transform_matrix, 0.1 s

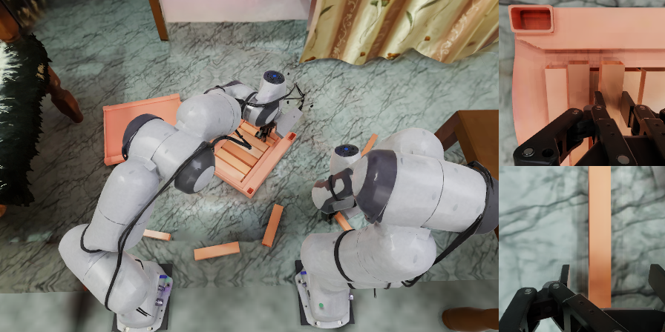R 207 -387 28, -30 -16 -94, -48 88 0, 81. L 542 -133 58, 0 1 -100, -79 61 1, 22. Camera -129 -30 1114, 46 -3 -89, -3 -100 2
right matrix: -0.828 -0.476 -0.295 0.207 -0.451 0.879 -0.155 -0.387 0.333 0.004 -0.943 0.028; gripper: 0.081
left matrix: -0.609 -0.793 -0.002 0.542 -0.793 0.609 0.007 -0.133 -0.004 0.006 -1.000 0.058; gripper: 0.022

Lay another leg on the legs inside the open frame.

right matrix: -0.827 -0.473 -0.304 0.212 -0.446 0.881 -0.158 -0.393 0.343 0.005 -0.939 0.026; gripper: 0.080
left matrix: -0.607 -0.794 -0.003 0.543 -0.794 0.607 0.006 -0.134 -0.002 0.006 -1.000 0.058; gripper: 0.000
